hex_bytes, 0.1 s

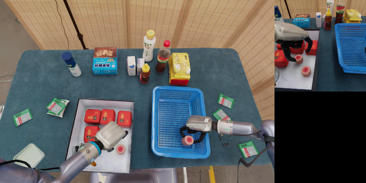R 259 772 111, -37 61 -70, -84 11 53, 40, tips -19 88 117, -36 124 135, -34 80 85, -48 80 71, -62 79 58. L -70 712 86, 13 98 -17, 68 3 73, 51, tips -6 86 125, 8 129 142, 19 78 94, 34 77 79, 51 79 68. Camera 831, 2 91 42, 100 -2 0

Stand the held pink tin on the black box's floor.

87F84479B7D181683CFFF80080080080080080080080080080080080080080080084A85C7717E883876D6FB800800800800800800800800800800800800800800800
